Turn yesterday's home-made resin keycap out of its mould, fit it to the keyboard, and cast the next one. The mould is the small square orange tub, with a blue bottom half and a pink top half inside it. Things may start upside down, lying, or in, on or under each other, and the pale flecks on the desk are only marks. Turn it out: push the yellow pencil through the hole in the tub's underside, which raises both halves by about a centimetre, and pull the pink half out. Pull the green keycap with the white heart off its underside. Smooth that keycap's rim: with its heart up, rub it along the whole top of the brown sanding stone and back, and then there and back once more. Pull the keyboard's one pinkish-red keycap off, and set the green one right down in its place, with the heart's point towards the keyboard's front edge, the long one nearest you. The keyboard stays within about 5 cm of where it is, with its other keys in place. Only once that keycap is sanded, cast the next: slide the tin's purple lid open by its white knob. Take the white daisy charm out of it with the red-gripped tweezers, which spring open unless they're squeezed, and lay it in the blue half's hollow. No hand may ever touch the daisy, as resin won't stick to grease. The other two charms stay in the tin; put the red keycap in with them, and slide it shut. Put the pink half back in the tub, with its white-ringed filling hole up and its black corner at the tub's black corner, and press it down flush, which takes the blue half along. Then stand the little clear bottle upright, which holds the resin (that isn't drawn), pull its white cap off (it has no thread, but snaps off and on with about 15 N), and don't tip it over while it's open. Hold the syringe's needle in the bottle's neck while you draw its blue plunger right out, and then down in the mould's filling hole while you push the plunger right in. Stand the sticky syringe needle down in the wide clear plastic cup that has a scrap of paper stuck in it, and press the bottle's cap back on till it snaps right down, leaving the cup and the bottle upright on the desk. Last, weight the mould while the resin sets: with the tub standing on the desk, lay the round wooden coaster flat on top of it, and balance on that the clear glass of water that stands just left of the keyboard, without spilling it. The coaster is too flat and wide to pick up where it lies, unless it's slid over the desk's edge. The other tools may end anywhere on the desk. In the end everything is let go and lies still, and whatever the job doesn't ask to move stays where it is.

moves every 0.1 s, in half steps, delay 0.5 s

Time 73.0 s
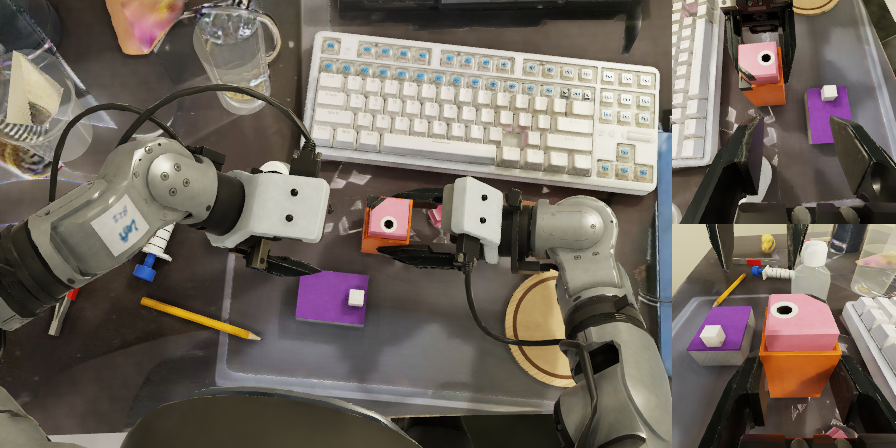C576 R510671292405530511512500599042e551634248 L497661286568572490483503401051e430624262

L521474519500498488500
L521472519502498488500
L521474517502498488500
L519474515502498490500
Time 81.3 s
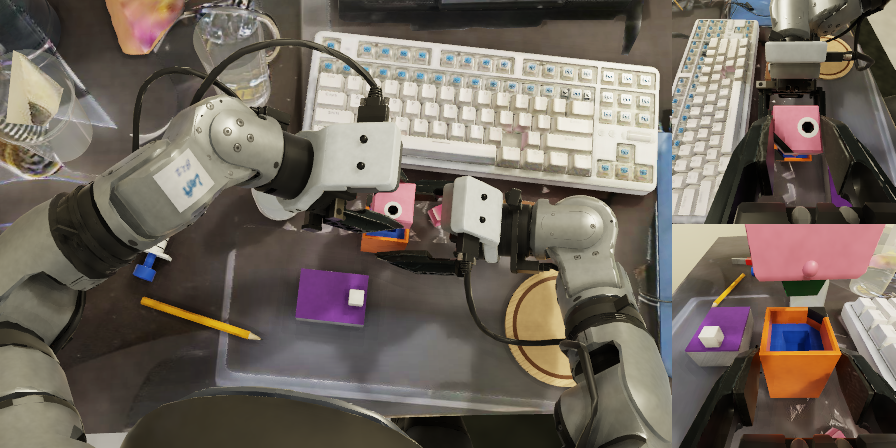C576 R510671292405530512512500599055e551634248 L514651292578562491489499401035e442627269

R520478497502500498500 L498496502491498497490
R538454494506502497500 L499494504481494495490
R547434491508502497500 L499490506475490494490
R517446493507498503500 L500492502481492495490
R510456498518502497500 L499490504474492492490
R510466500529510490500 L499488506468490489490
R512470498539512480500 L499486508457486486490
R498474498541510480500 L499484508457484486490
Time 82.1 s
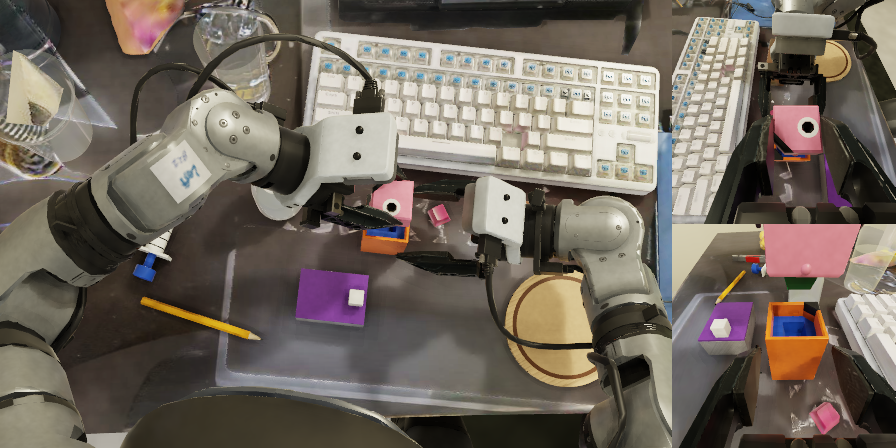C576 R516668291406533513513499599055e557633244 L514650292579560489492493401035e442627270

R496476501543510479500 L499482508455484487490
R498476500546512481500 L497482509457484486490
R500476502546512481500 L497482509455486487490
R500474502545510479500 L499482508457486484490
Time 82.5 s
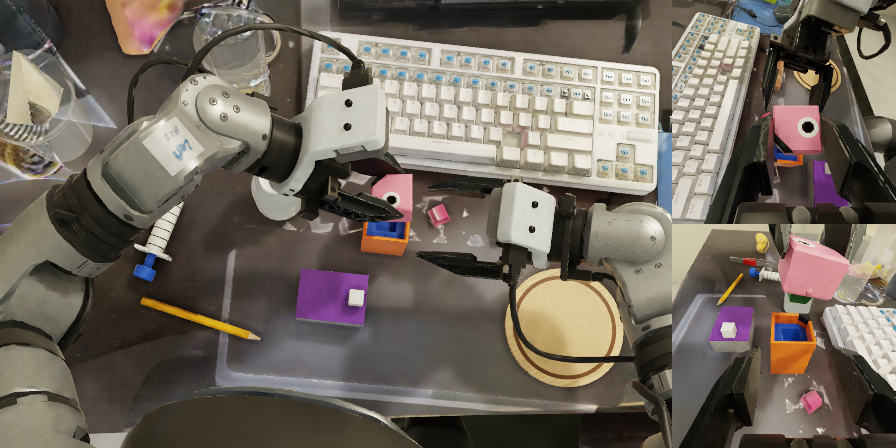C576 R520662290409535520517488598055e564630238 L513648293583554484497477403035e444627270

R500476502545510479500 L499482506455486487490
R502476500546510481500 L499480506457486484490
R502478500546508483500 L497484507455486487490
R504476501548508483500 L499482508457486486490
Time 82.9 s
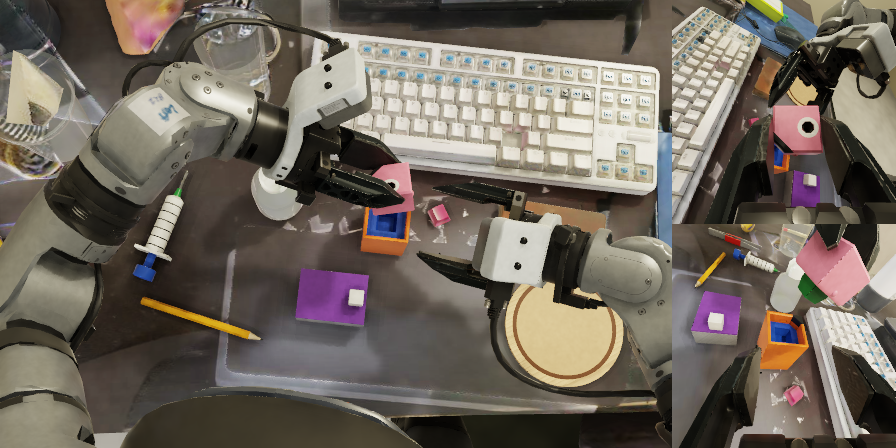C576 R520659290415540536521463591055e568627231 L513646295588543481504453412035e445628270

R502476500550504484500 L499484508455486487490
R504476497550502484500 L499480508455486485490
R502476498549500487500 L497482509457486486490
R501476496549500489500e488516477 L499480508457486486490
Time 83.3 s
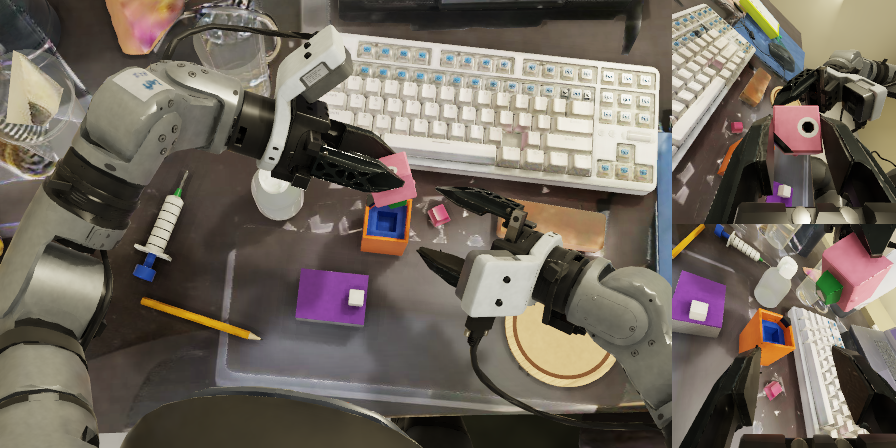C576 R520657290423538551521440577055e570626225 L513643297593530480506432427035e447628271

R501476496549498491500e485518482 L500488502472492490490
R505478495549496491500 L500494498485496494490
R509484495547494491500 L499500496
R507488493545492493500 L501500494
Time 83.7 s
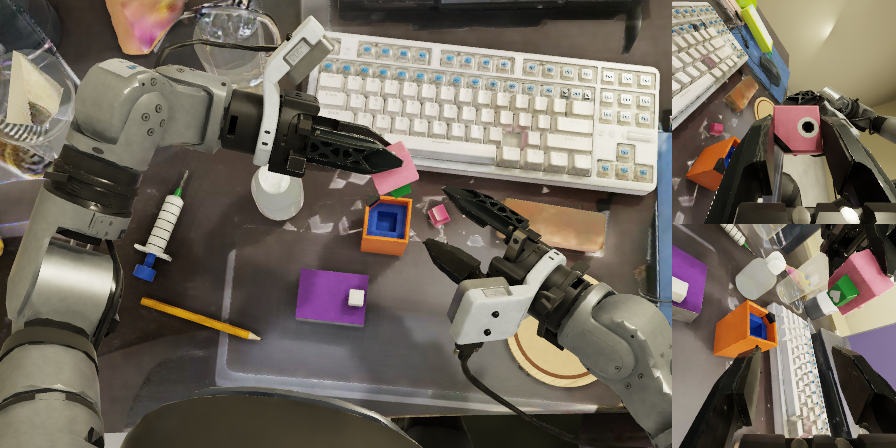C576 R521655290428531562518422560055e570627221 L512640299597519483507416445035e449629271

R507490491545490493500 L503500493
R507488493545490493500 L503500493
R507488493544490493500 L503502491e488492502
R507490493544488493500 L505502491e488490502
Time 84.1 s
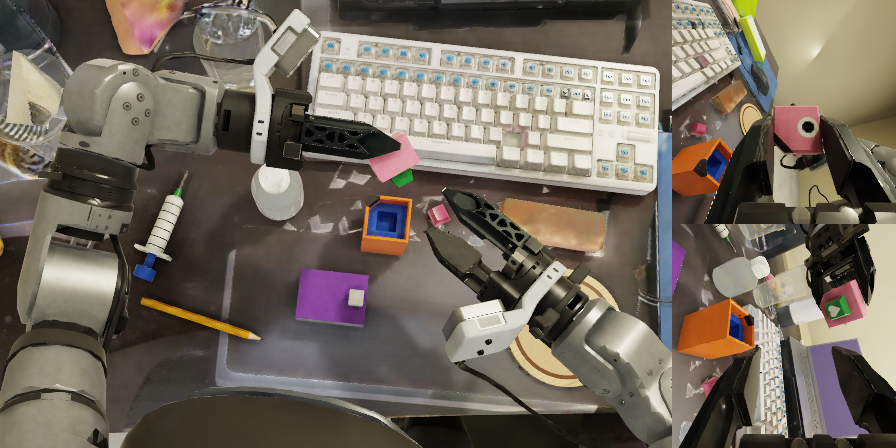C576 R521650290428515568513407534055e568629218 L512638301599510487505408461035e450630271

R507490493544488493500 L507502491
R507492491544488493500 L507500493
R504492489544488495500 L503500495
R507494491544488493500 L501500496
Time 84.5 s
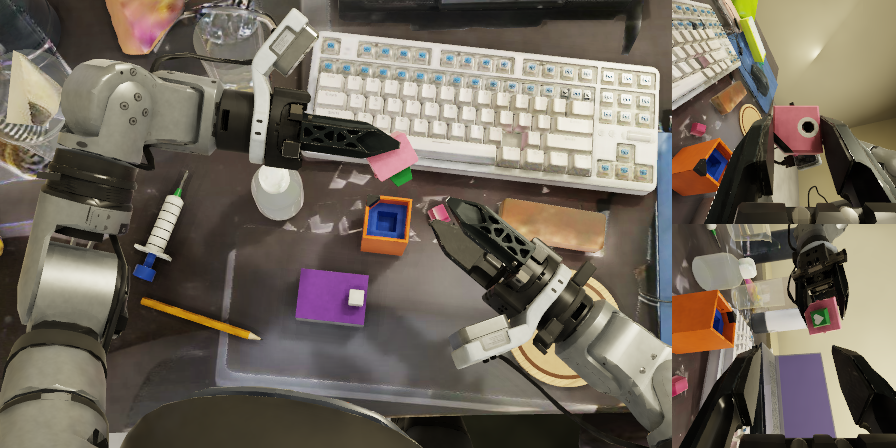C576 R521648289425499566509401508055e566631220 L512638301599510488505408462035e450630271

R505498493528492496500 L503498495
R505504493512498496500 L503500495
R503504495 L503500495
R504502497 L503500493
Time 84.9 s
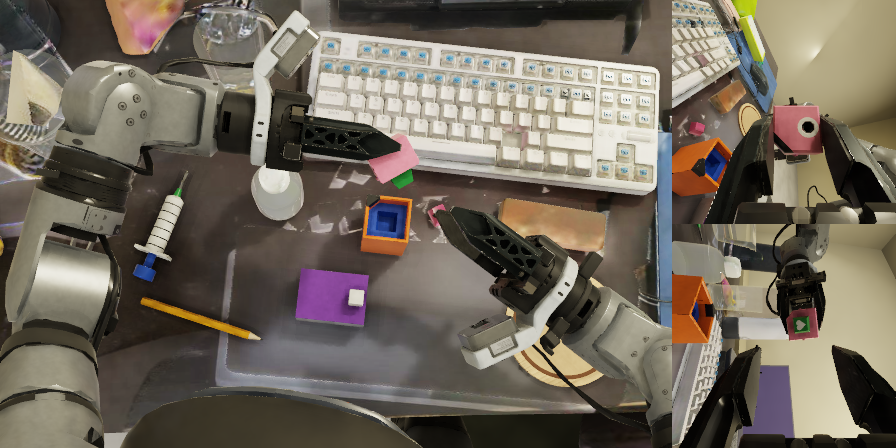C576 R522645288420483557507402481055e566632224 L512638300599510488505407462035e449629271

L503500493
R501502496 L503500493
L503500493
L501500494
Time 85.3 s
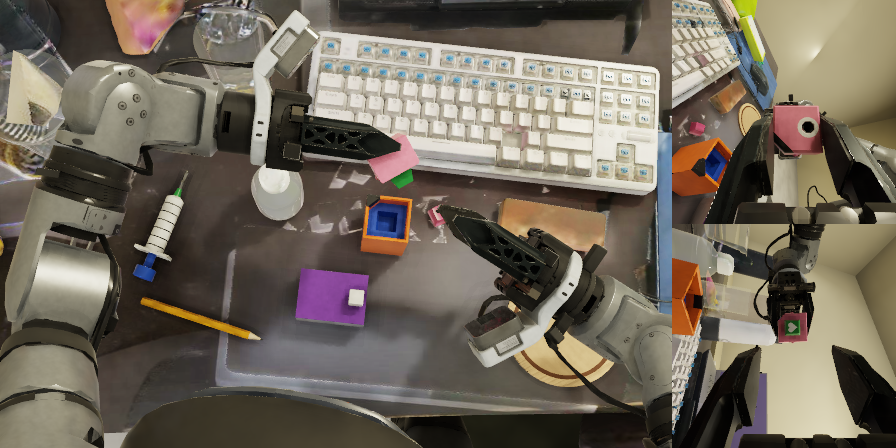C576 R522644288416475549506407464055e565632227 L512638301599510488505407463035e449629271

L501500494
L503500493
L503500493
L503500493
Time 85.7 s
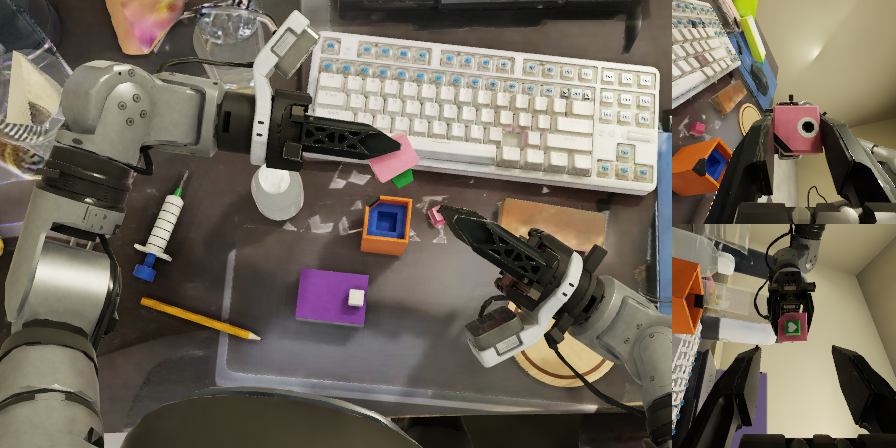C576 R522644288417476549506407463055e565632227 L512638301599510488505407463035e449629271

L503500493
L501500494
L503500493
L503500493
L503500493
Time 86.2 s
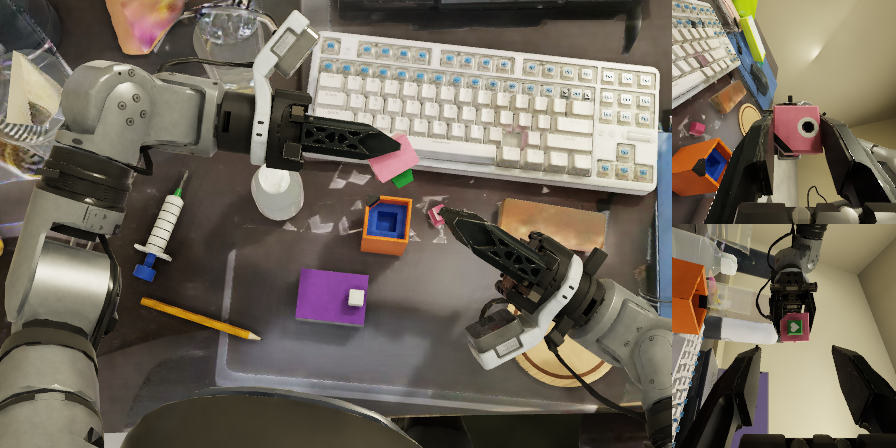C576 R523645287417476550505407464055e565632226 L512638301599510488505407463035e448629271

L503500493
L503498493
L503498493
L503500493
L503498493
L503498493
L503500493
L503498493
L503498493
L503498493
R496492503508500487475 L494484503492498487490
R493482505516500473475 L487470510486492476490
R489478506521502462485 L479460519479488467490
R487476506520502461500 L475456524478484465490
R487474506522502460500 L475456524478484463490
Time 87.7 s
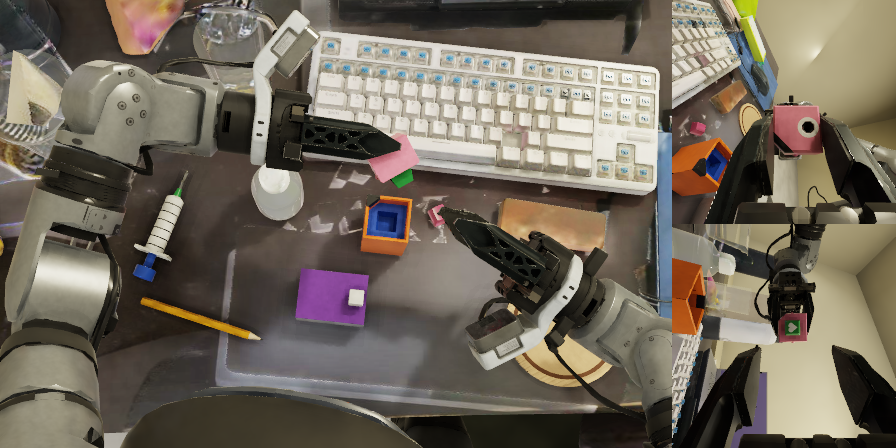C576 R523644287417476550505407463055e565632226 L512638301599510488505407463035e448629271

R489474508522502460500 L475456522478484463490
R489474508523502462500 L477456522476486463490
R489474508523502462500 L477456522476486465490
R489474510522504460500 L486470512484492476490
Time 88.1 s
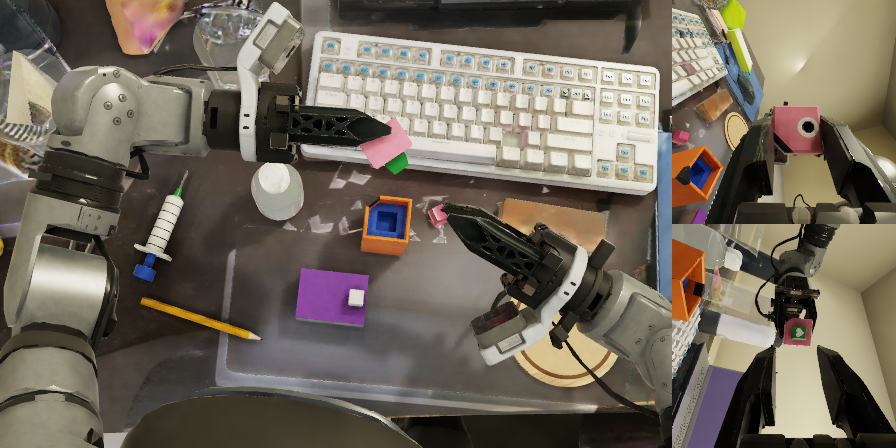C576 R522642288414485548491411456031e567630225 L510634303600496493494405470035e448630270

R489474510522504460500 L492484503494496487490e491500495
R489472510522502460500 Le490496500
R492470511524502460500 L503504495
R491472509524502460500 L505502493
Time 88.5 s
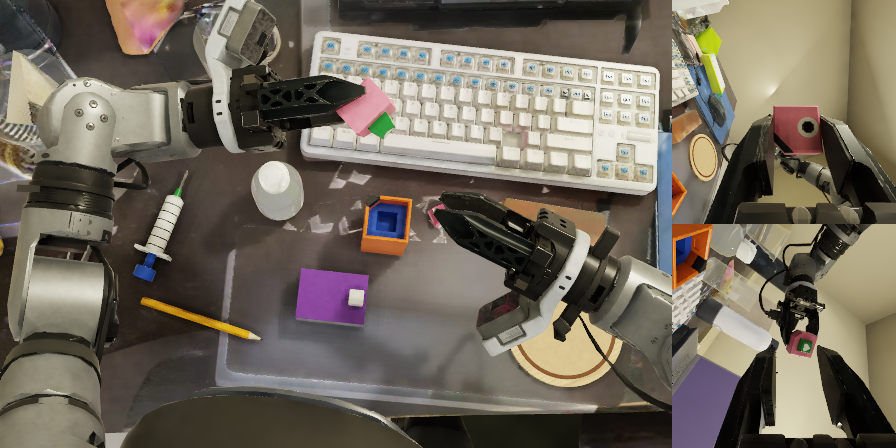C576 R520638288412499547473420447031e570626224 L506627307597478503479404480035e448632268

R491474509522504460500 L503502495
R491474509522504460500 L503502495
R491474509522502460500 L503502495
R493474509522504460500 L503502495
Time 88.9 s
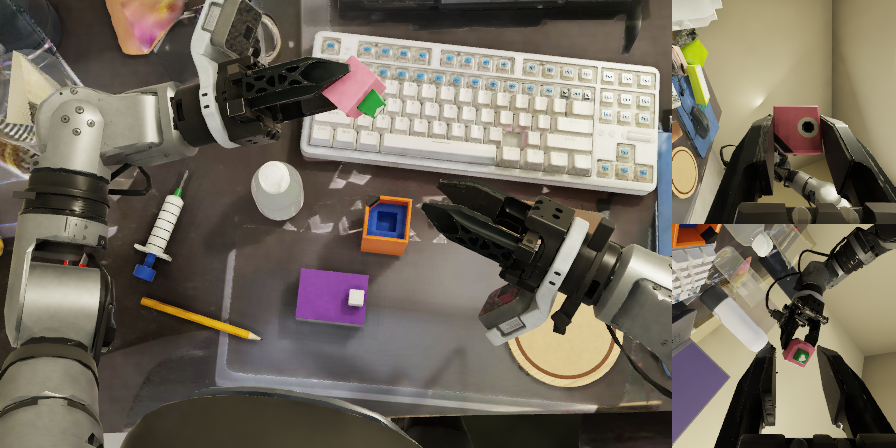C576 R518634289414515549453438437031e573621225 L504623309594468510470406484035e447633267

R496476511522504460500e509458521 L503502495
R496476511521504462500e508458523 L503502495
R493478509519504463500 L501502496
R495480509519504463500 L501502496
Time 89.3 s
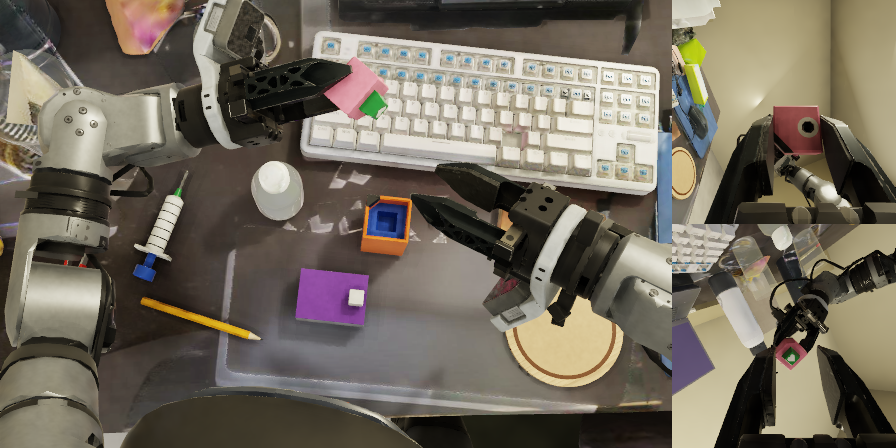C576 R516630291420529552440460431031e575616227 L504623309594468510469406484035e447633267

R500482510518506461500 L501502496
R502486512519506463500
R502488512515506467500
R503492510512508472500
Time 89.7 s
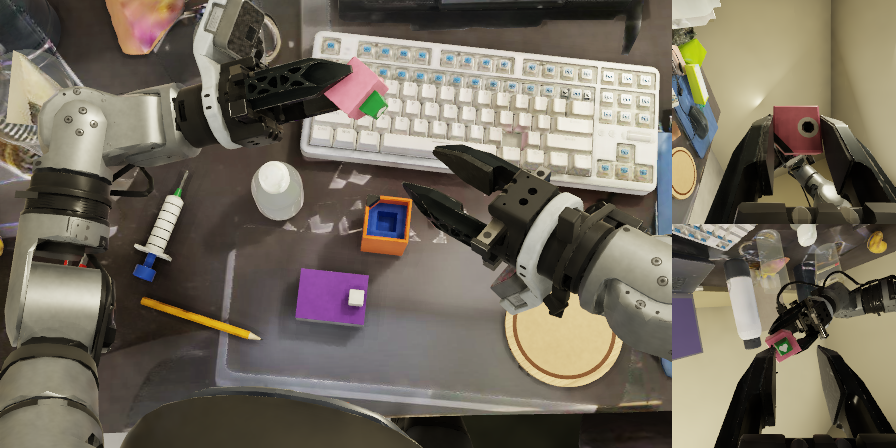C576 R514625292428540558433486427031e576609231 L504623309594468510469406484035e447633267

R503490510511506476500
R501492508509506476500
R502490512511506476500
R502494510507504483500
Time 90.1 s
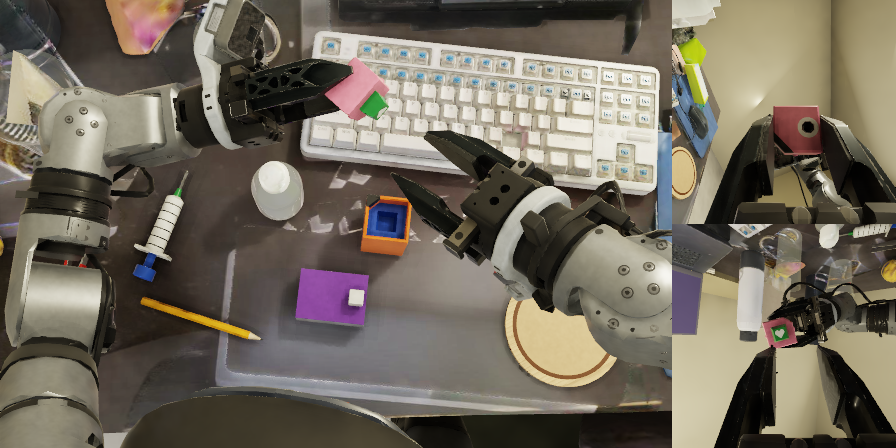C576 R513621293438547563433510427031e576604237 L504623309594468510469406484035e447633267

R505500507503504491500
R505500509
R503494510
R503494510
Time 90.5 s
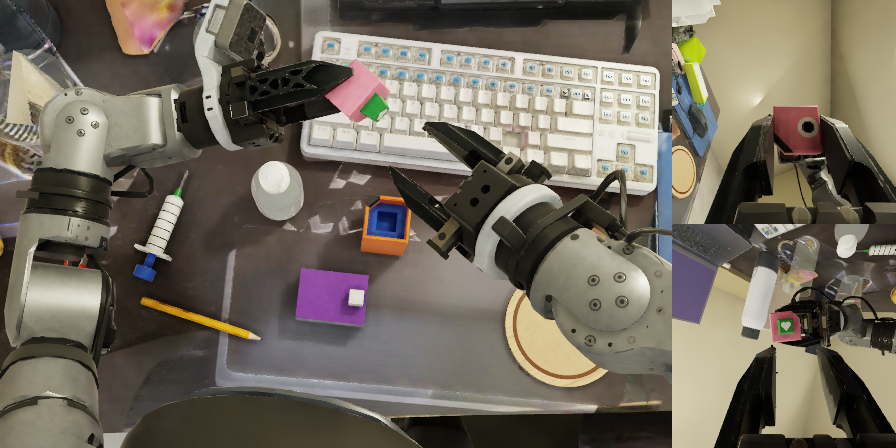C576 R512619293446551567434525429031e574600241 L504623309594468509469406485035e447633267

R503494510
R503492510
R503492510
R503492510
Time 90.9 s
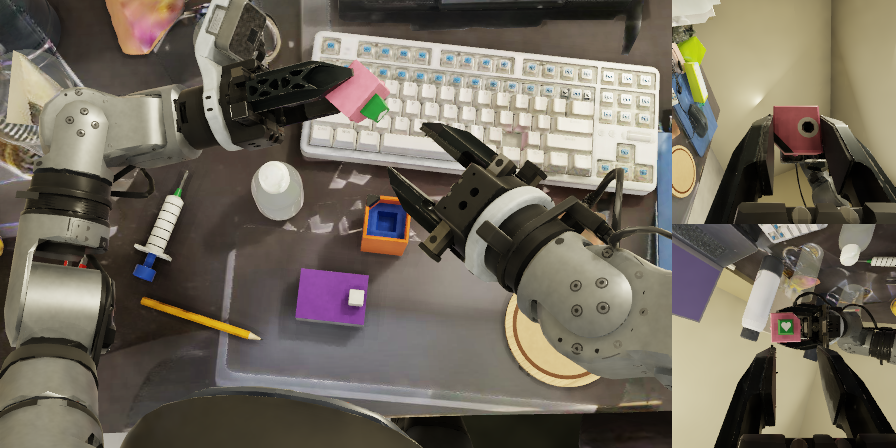C576 R512619293450553569436531430031e573599244 L504624308594468509469406485035e447633267

R503494510
R504494512
R503494510
R503494508
R503494510
R503496508
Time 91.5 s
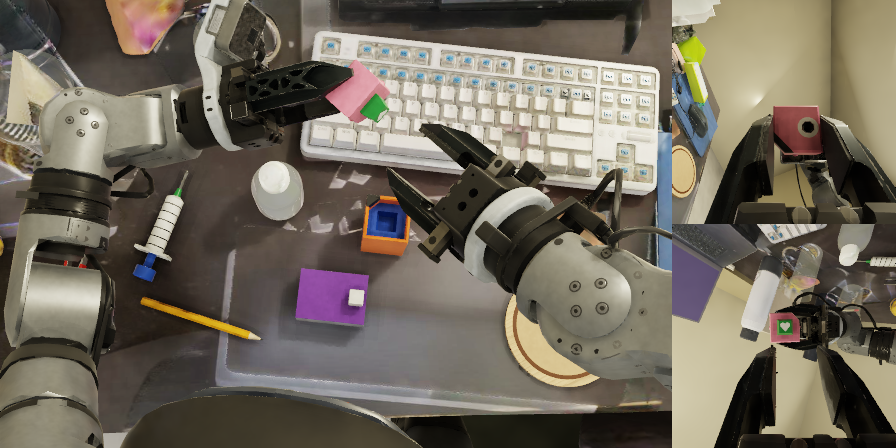C576 R512619293450553569436531430031e573599244 L504624308594468509469406485035e447633267

R503494508
R503494508
R503494510
R503496508
R503496508
R503496508
R503496508
R503496508
R503496508
R503496508
R503496508
R503496508
R503496508
R499506518504504501500
R492516528504504501500
R493522531504506501500
R500514524502506502500
R501510520502506502500
R497508521
R495508521
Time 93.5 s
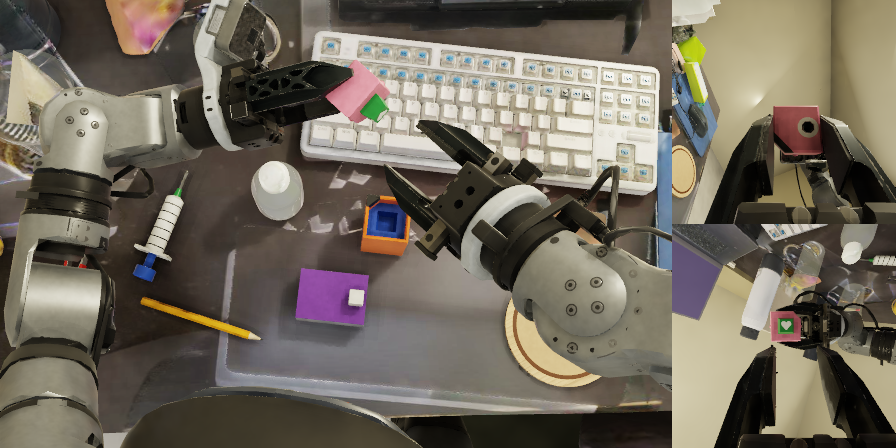C576 R511619294450552569436532430031e573600245 L504624308594468509469406485035e447633267

R498504516
R498502516
R496502517
R495504519
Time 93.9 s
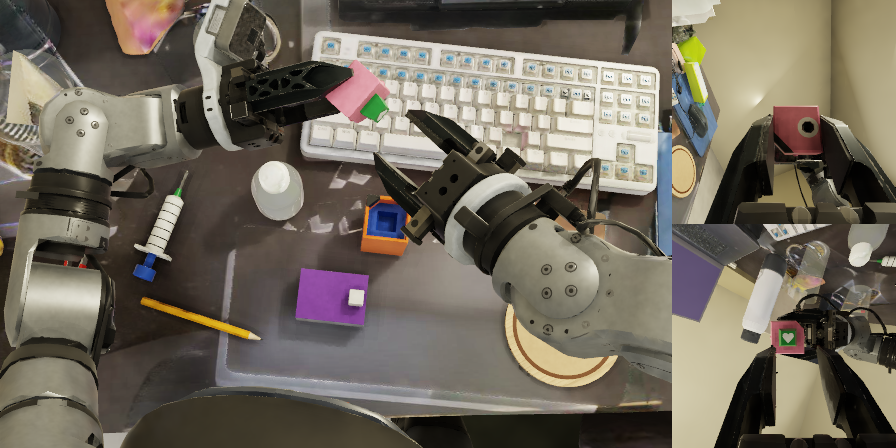C576 R510622297451551571435533431031e571603248 L504624308594468509469406485035e447633267

R496504517
R500500512
R503498508
R503496506
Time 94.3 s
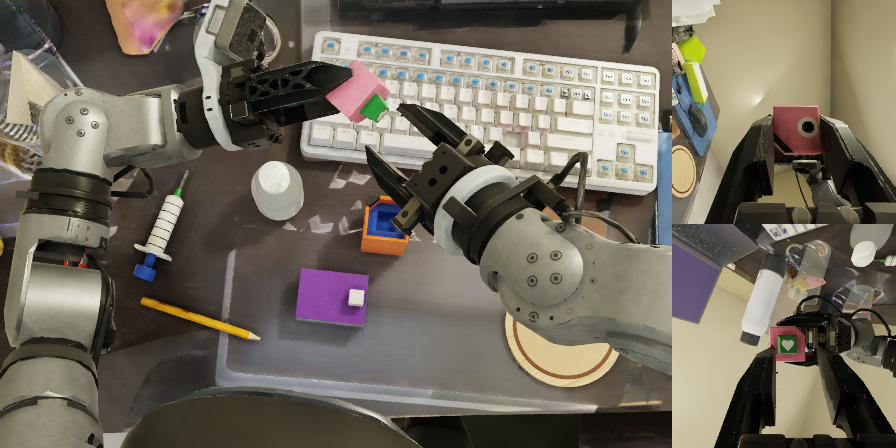C576 R508624299451551571435532431031e570605250 L504624308594468509469406485035e447633267

R503496506
R503496506
R503496506
R503496506
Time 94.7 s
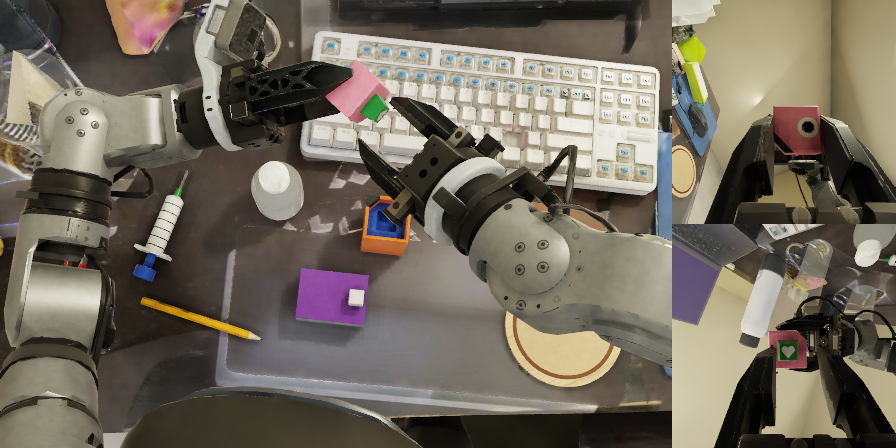C576 R507625301451551571434532432031e569606251 L504624308594468509469406485035e447633267

R503496506
R503496504
R503496504
R501498504
R501498504
R503496504
R503496504
R503496504
R501496504
R503496504
R503498504
R501498504
R503498504
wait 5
R500498502500500500469
R500498502500500500469
R500498500500500500482
R498498498500500500487
R498498498500498500487
R498498498500498500487
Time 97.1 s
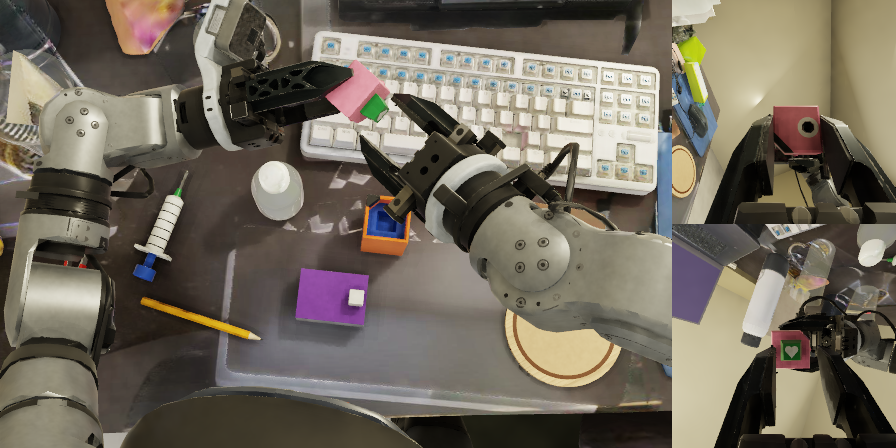C576 R508624301451551571434533432025e569606251 L504624308594468509469406485035e447633267

hold
hold
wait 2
R500500498 L500498502
L499498504
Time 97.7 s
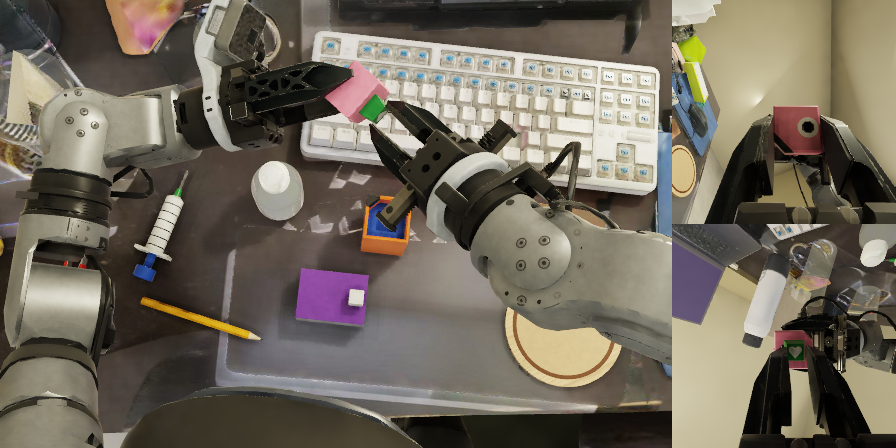C576 R508624302452550572434533433014e569606251 L504624308594468509469406485035e447633267

R502502498 L497500507500498500490
R503504493 L495502507
R509506491 L495502507
R510504486498500498490 L493500509
R510500484 L497500505
R505496481 L498504502
R507498481 L498506500
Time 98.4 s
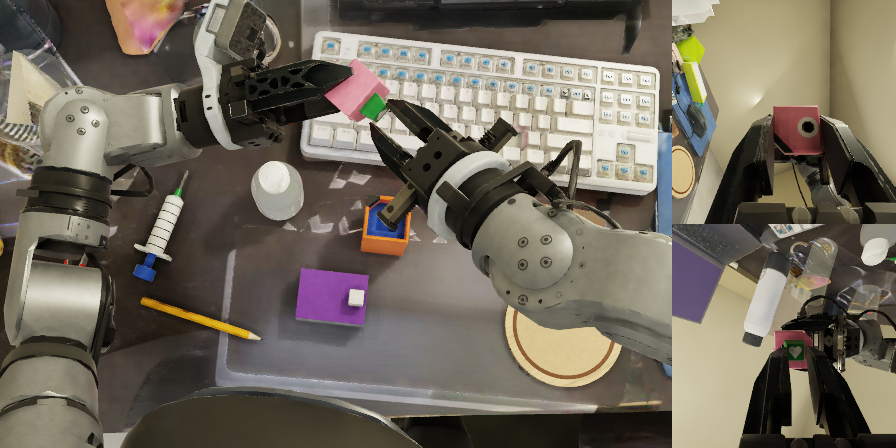C576 R508624302451550572434533432014e569605251 L504623309594467509469406485035e447632268

R502498486 L498506502
R502498486 L498506502
R502498484502498502490 L500506502499502504490
R502498484 L500504500
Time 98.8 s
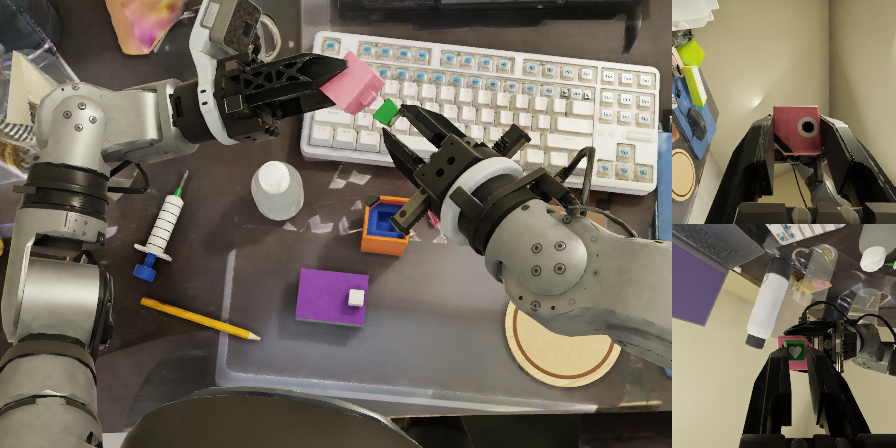C576 R510624301453551572433533433014e570605249 L503623310594467510468406484035e447632268

R498498488 L500504500
R495498495 L500504498
R497502494 L500504500
R497502494 L500504500
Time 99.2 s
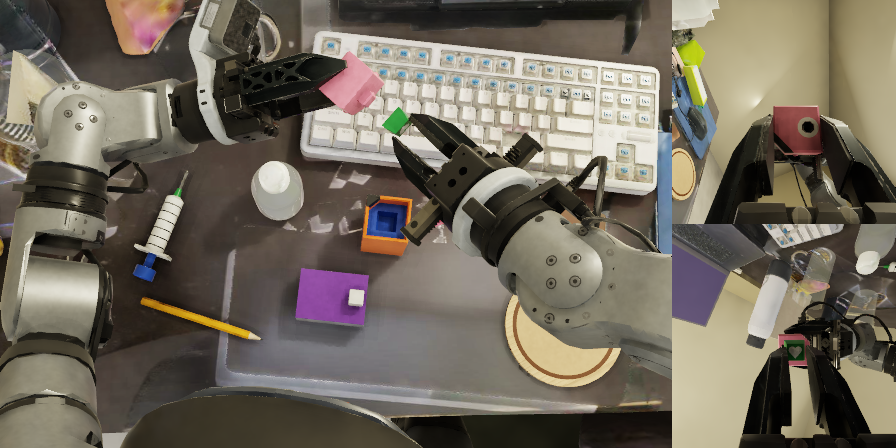C576 R512624299453551572434533433014e572604247 L503623310594467510468406484035e447631268

R495502495 L500504500
R495502495 L500504500
R495502495
R495502495
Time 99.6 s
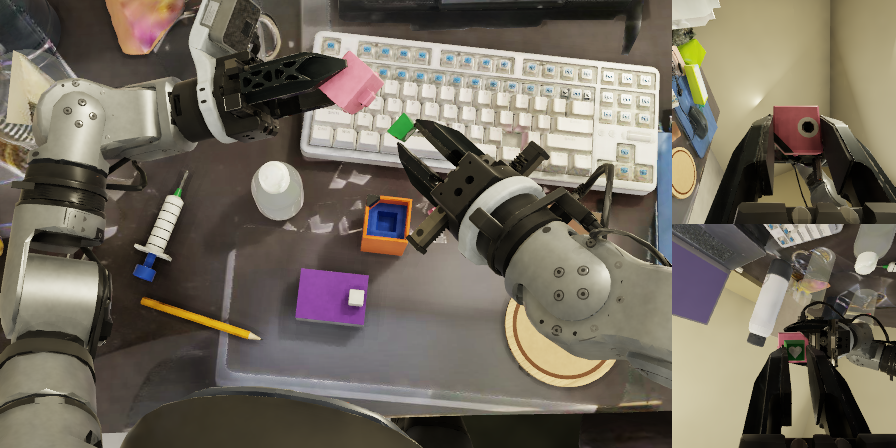C576 R513624298453550572433533433014e573604245 L503623310594467509469406485035e447631269

R495502495 L500504500
R495502495
R495502495
R495502495
R497502496
R497502496
R497502496
R497502496
R497502496
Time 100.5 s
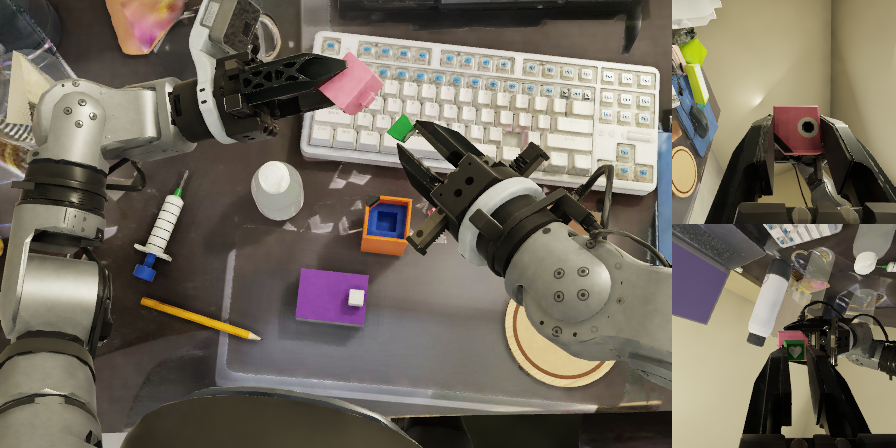C576 R513624297453550572433533433014e573604245 L503623310594468509469406485035e447631269

R497502496
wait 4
R501508494488496512490 L479514495512500510490
R504516487475494522490 L460530490522498523490
R508516485470492529490 L451542483529498532490
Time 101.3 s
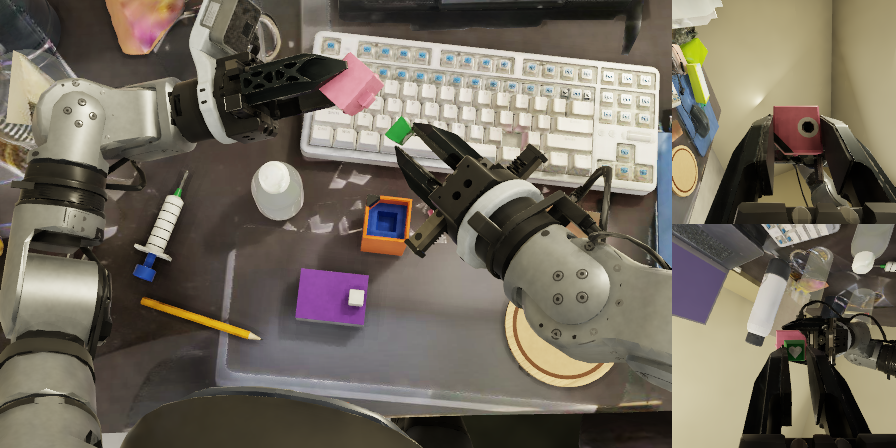C576 R512624297452550572434533433014e573604244 L503624310594468509470406485035e446631269

R509510491470494531490 L453544481531498534490
R509508491470494531490 L451544481531498534490
R509508491468494531490 L449542483531498534490
R510510488466494531490 L453542481531498534490
R508512487466494531490 L453542483533498533490
R507506495446522543490 L457542482533498533490
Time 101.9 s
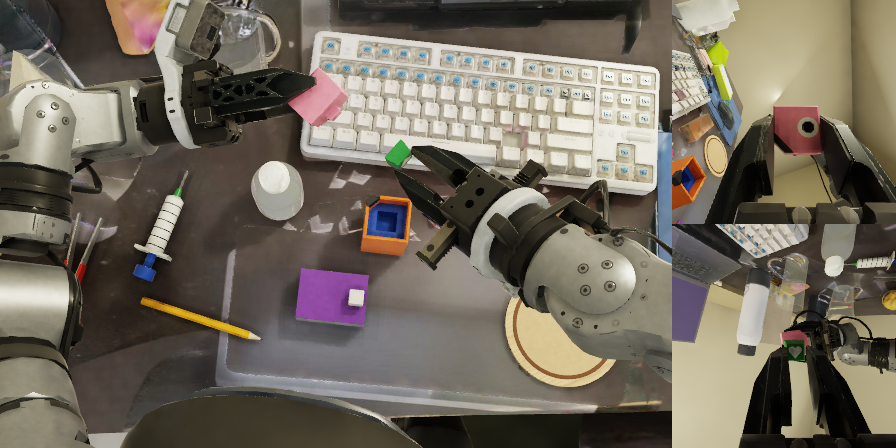C576 R512627293443554561434514426014e575605240 L496628309598481508484405473035e440629267

R506500501423548552490 L459540484533498533490
R502496500406564561490 L463540483533498533490
R497496496402566563490 L466536487535496533490
R498498498400568564490 L470536488535496533490
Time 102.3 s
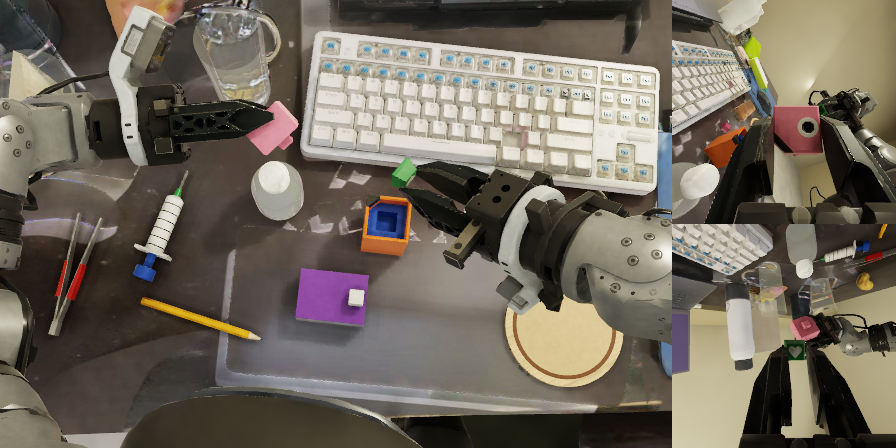C576 R514630290430554548437487423014e576606236 L486636306600501508504410456035e433627262

R500496500398568564490 L474532488535496533490
R502498502398570564490 L478534487535496533490
R502498500398570564490 L482534489537496533490
R495498495400566564490 L488532488537496533490
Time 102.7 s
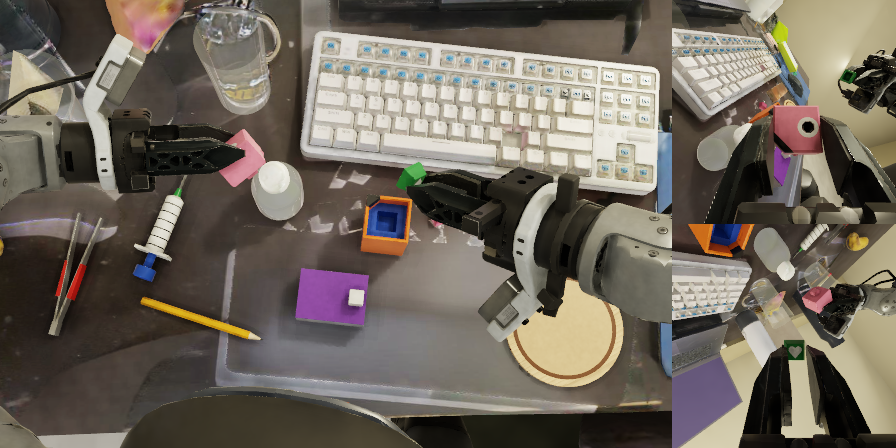C576 R514631290428553544431441458014e576607236 L479644302598520510522422441035e427626256

R495498497400566564490 L490532489538496535490
R495498497400566562490 L494532487538496535490
R497498496400568560490 L494534487538496535490
R510520498427558539490e498516500 L496532486538496535490
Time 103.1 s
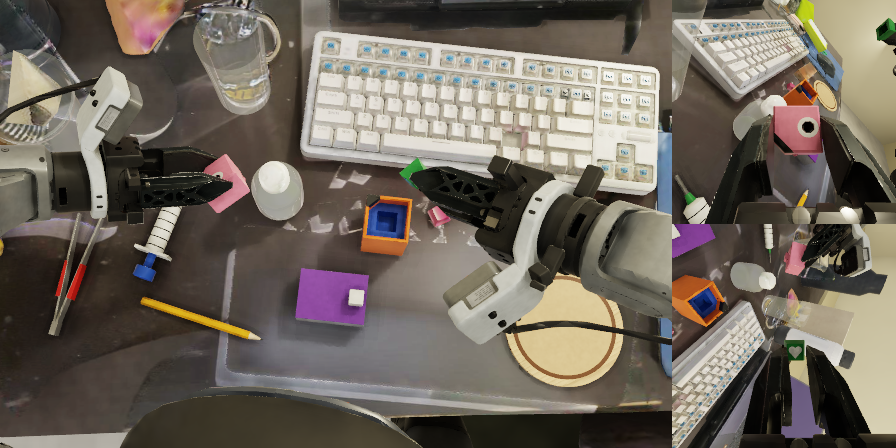C576 R515631291427552545456415528014e576607234 L475652298592536516536440429035e423626248

R524540500454548517490e497518494 L496534486538496535490
R535550505472540500490 L498540488533496531490
R538546508475538496490 L498550486529496528490
R536548509475538498490 L498552490519498517490e514526474
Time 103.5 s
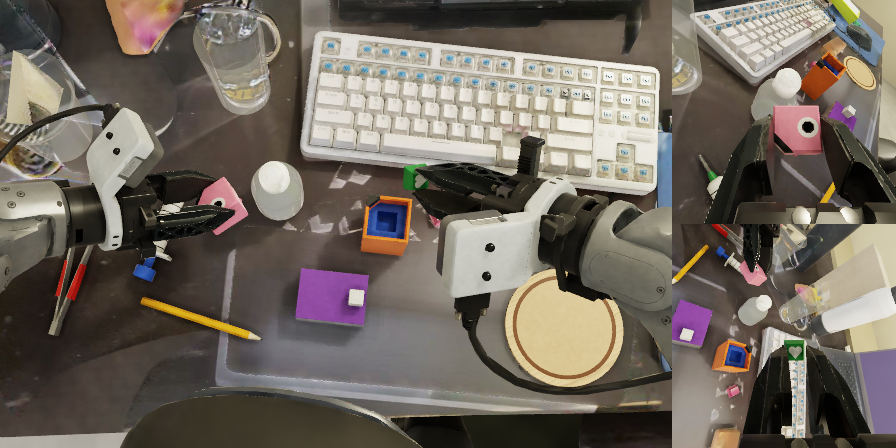C576 R515631291427552544508442581014e576608232 L474659295583550526547463420035e421626241

R535552507475538498490 L497550494509500509490e517528481
R537556506475540498490 L494534499
R542558508473542498490 L491522495
R544558510473542498490 L495510495
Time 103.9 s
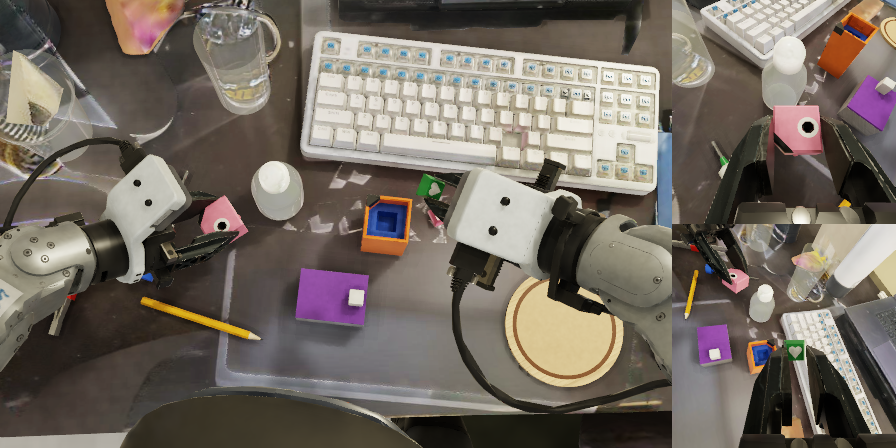C576 R519637291435558549539470587014e576610232 L474666292571558539554489417035e420627235

R544560508471542496490 L497506494
R543558506471540496490 L497506494
R544556508473540496490 L497506494
R531538505481528497490 L497506494
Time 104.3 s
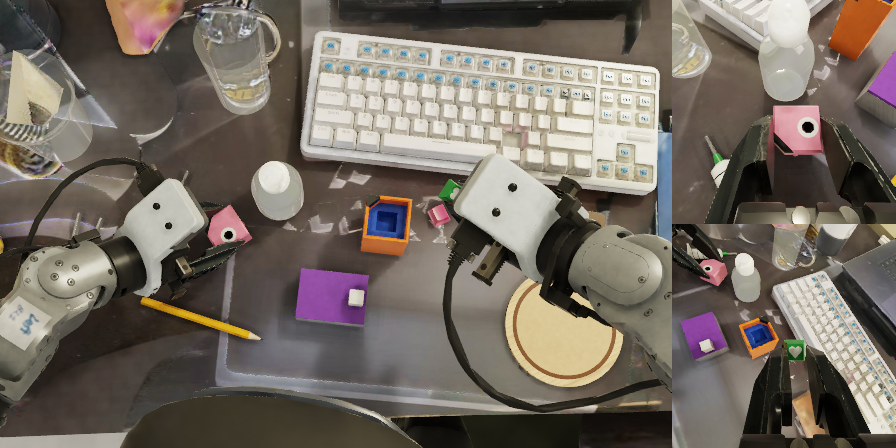C576 R525646292448566554557481580014e575613233 L474672292568559543555497417035e423631232

R527532504483524496490 L497506494
R525530506486524498490 L497504494
R525532506486524498490e484524513 L497504494
R517518507492516499490 L497504496
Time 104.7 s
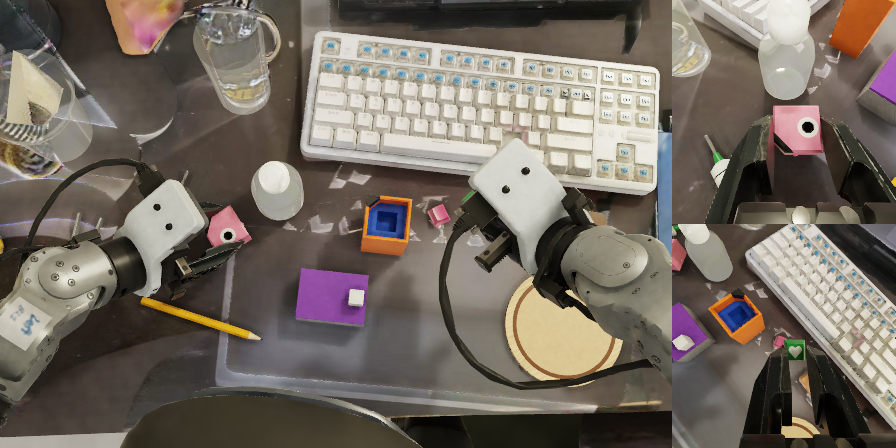C576 R531654294460575553573491568014e573617234 L474672292568560543555497416035e423631232

R519514507493514497490 L497502496
R519514505493514497490 L497504496
R515514506494514499490 L497504496
R513510506494512499490 L497502496
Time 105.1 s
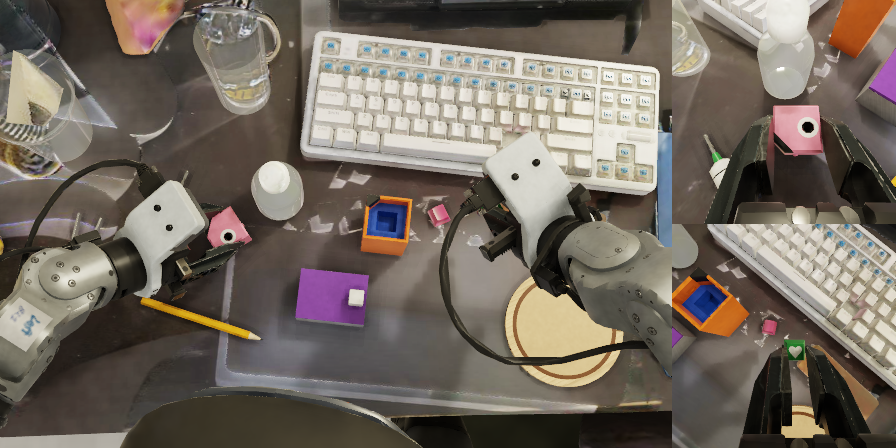C576 R536662294471582549584497554014e571620237 L474673292568560543555497416035e423631232

R511510506494512499490 L497502496
R509510507494512499490 L497504496
R509512507494512501490e499494508 L497504496
R507504507498508500490e503490506 L497504496
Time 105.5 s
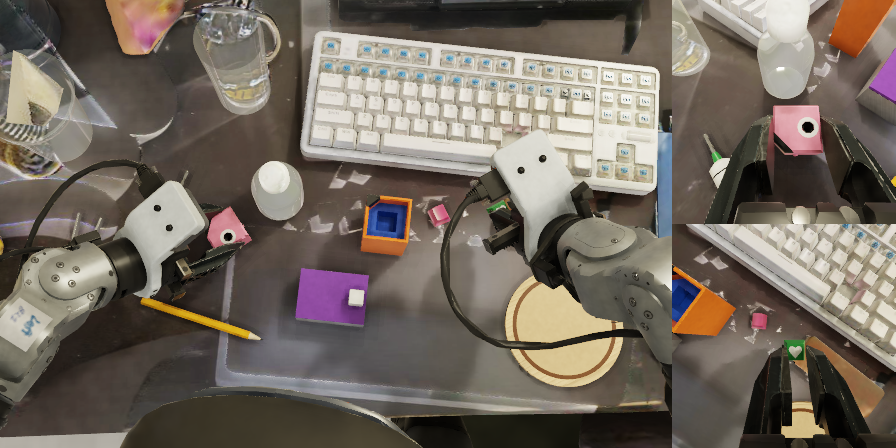C576 R539666294476585546588499547014e569623238 L474673292568560543555497416035e423631232

R503502504 L497502496
L497504496
L497502496
L497502496
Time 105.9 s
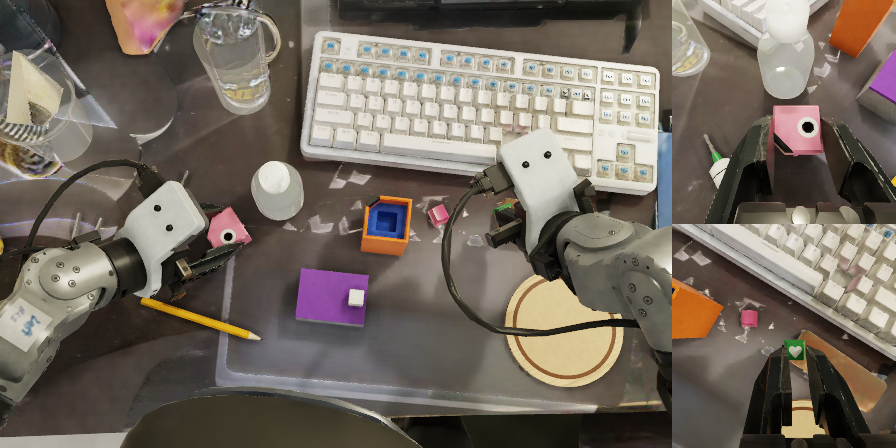C576 R540668294480587544591500542014e568624239 L474673292568560543555497416035e423631232

hold
hold
hold
R503504504
